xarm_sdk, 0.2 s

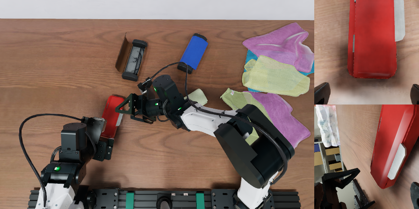R 284 130 94, -1 90 -43, 1 -43 -90, 91. L 200 223 61, 52 -13 -84, -25 -97 -1, 84. Camera 60 33 796, 34 -1 -94, 0 -100 1
right.set_servo_cartesian([284.1, 130.0, 93.6, -115.3, 0.0, 0.7])
right.set_gripper_position(850)
left.set_servo_cartesian([200.4, 223.1, 61.2, -179.6, -32.6, -14.4])
left.set_gripper_position(788)

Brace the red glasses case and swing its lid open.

right.set_servo_cartesian([286.4, 141.5, 75.8, -116.1, 1.3, 0.4])
left.set_servo_cartesian([200.4, 221.2, 46.7, -179.8, -31.2, -14.5])
left.set_gripper_position(797)
